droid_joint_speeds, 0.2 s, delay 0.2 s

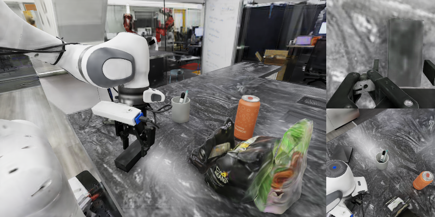R joints -6 -45 0 -167 -3 113 -18, 248 -35 26, -16 -3 -99, -21 98 0, 70. Camera 11 -383 385, 66 60 -45, 66 -75 -4

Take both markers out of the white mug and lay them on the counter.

[0.02, 0.22, 0.01, 0.24, 0.04, 0.14, 0.02, 0.44]
